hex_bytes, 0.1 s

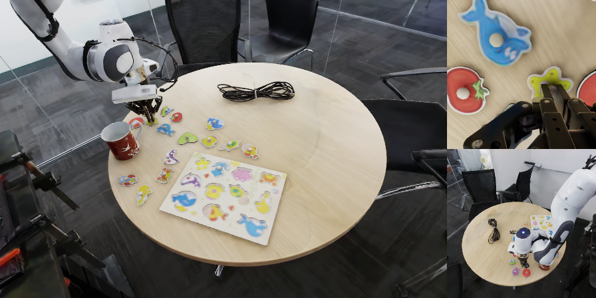R -329 572 720, 0 100 0, -99 0 -11, 12. Camera 589, -7 73 68, 100 9 0

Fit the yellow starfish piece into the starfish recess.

80880173D803803812FFB
